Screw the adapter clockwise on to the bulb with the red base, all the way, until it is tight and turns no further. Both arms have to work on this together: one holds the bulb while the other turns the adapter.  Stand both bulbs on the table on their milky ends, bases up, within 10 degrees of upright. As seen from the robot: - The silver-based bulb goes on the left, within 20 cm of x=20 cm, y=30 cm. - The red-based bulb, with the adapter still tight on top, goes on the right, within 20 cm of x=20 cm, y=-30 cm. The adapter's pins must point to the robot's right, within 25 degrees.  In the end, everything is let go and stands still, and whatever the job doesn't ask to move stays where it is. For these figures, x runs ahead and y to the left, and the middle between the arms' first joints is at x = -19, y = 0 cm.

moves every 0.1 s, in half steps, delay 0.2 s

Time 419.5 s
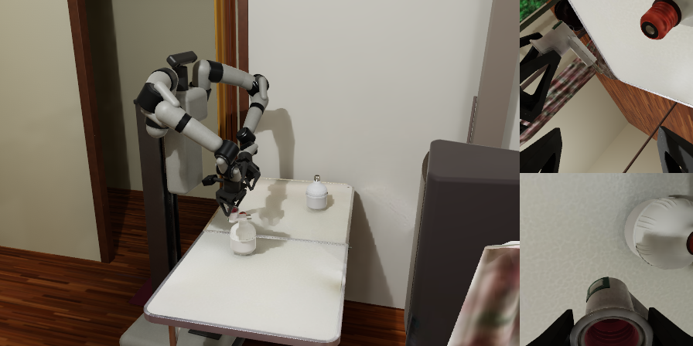C521 R475678632494596526552481583046e418576623 L488667666505554416555569548059e499593779

R506500529511506508490 L511490506504490513500
R504498529511506508490 L509494507504492515500
R504496529511506506490 L513496510504492517500
R504494529513506506490 L513496510502492516500
R502496529513506508490 L509494507500494516500
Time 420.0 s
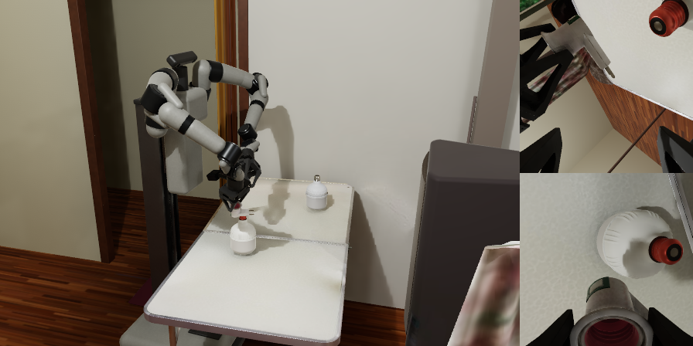C521 R478676639493593537559474576046e420578623 L490665667503556418544573552059e498592781

R502498531511506508490 L507494507498496516500
R499500520507504505490 L507496507499496510500
R499500520507504507490 L511500508500494512500
R500498524511506508490 L513500508500494516500
R502496531513506508490 L513498510497496518500
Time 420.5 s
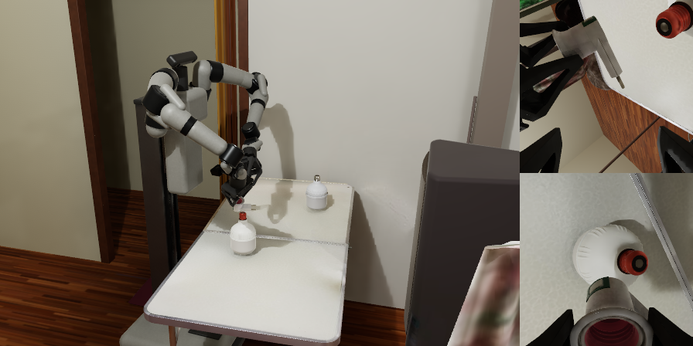C521 R479674644493589546565469570046e422578623 L490663668499555417535578552059e497592783

R500498530513506508490 L516502513497494518500
R500498528511504508490 L517502511497494518500
R500498528513504510490 L517502511497494518500
R502498531515506510490 L518502513497494518500
R502500531515506508490 L518502513497494520500
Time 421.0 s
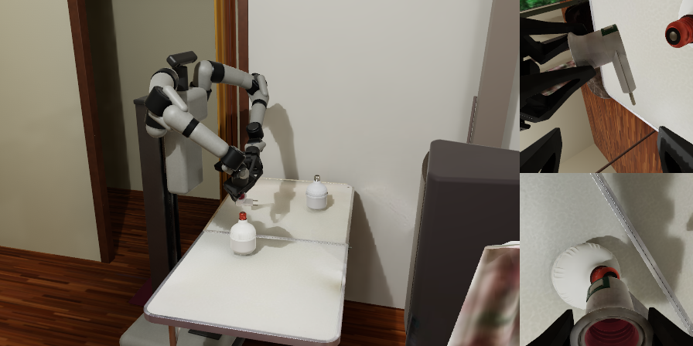C521 R482671651492582557570464562046e423580623 L492662669492552415522584549059e497594785

R502498531513506508490 L518502513497494520500
R498500524511504508490 L517502511500496514500
R501500522511504508490 L517504511500496516500e496516516
R502500527515504508490 L519500511497494520500e495522518
R505500531517506509490 L518508517499492522500
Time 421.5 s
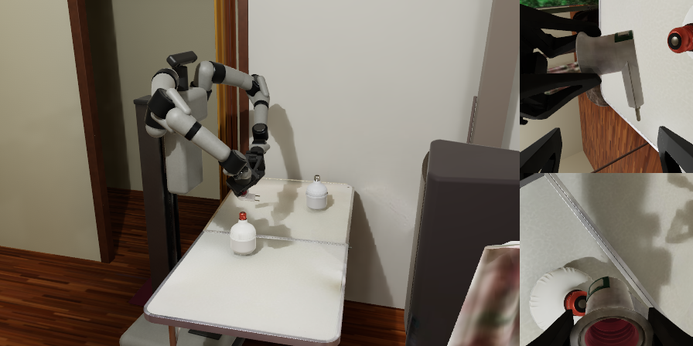C521 R484669658493574566575461553046e426582623 L494661670486547413509588546059e496596787

R503500533517506511490 L518510517499494522500
R505502531519506511490 L521502511496494524500
R505504531519506509490 L522500513496494524500
R508506529521506509490 L518502515496494526500
R505504523515504506490 L518502513497494518500e496522514
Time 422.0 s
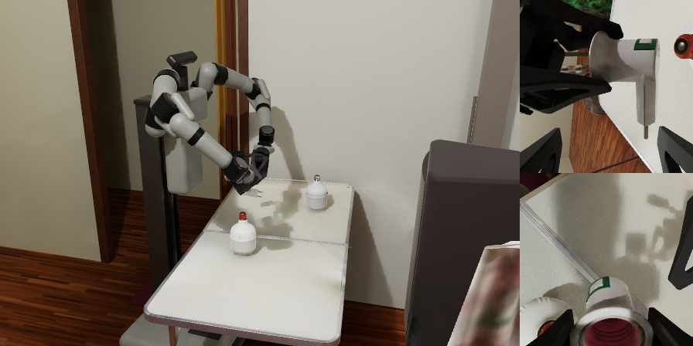C521 R486668665494562578581458540046e429586623 L497662672480541411490589544059e496600789

R507508521515506506490 L519502511497494520500e494526513
R512506526521508507490 L518508517498494526500
R516508529525508508490 L514512516498496530500
R514512528527508508490 L522510515498494526500
R516510527531510509490 L518504513496494526500
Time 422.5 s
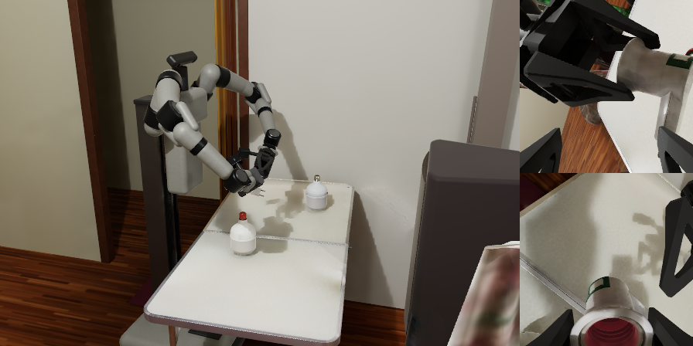C521 R489669670497548588586457526046e432593622 L500662675476532409471588539059e495604790

R511510520523506507490 L513502510497496518500
R512508516523506507490 L511504508500496512500
R518502513531510507490 L509502505500498512500e495518507
R521500509535514507490 L509502505501498508500e495518507
R513506508537512510490e490570501 L503508505
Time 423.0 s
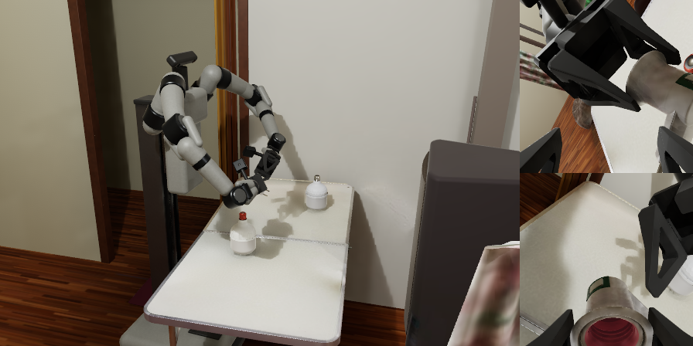C521 R495669673505525597590457507046e435604623 L503661676474526407458584535059e495607791

R512500500533510507490e482566499 L501510508
R509500493530512504490 L501506506
R509496491524512504490 L499506504
R510492489520508501490 L499506506
R510488487516508500490 L499506506
